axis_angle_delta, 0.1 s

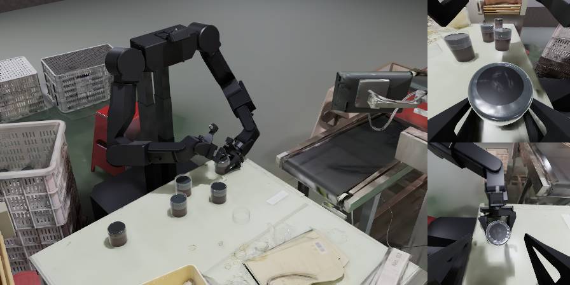R 289 31 122, -1 82 -58, 100 1 0, 94. L 289 58 22, 7 -93 -36, -100 -7 0, 66. Camera 1447 -1054 1251, -61 56 -56, 68 74 0

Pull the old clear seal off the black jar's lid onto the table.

right position: 0.1 0.3 -0.1; rotation: -0.12 0.66 0.74 0.4; gripper: 9.4
left position: -0.4 0.5 -0.4; rotation: 0.81 0.57 0.16 0.9; gripper: 5.4
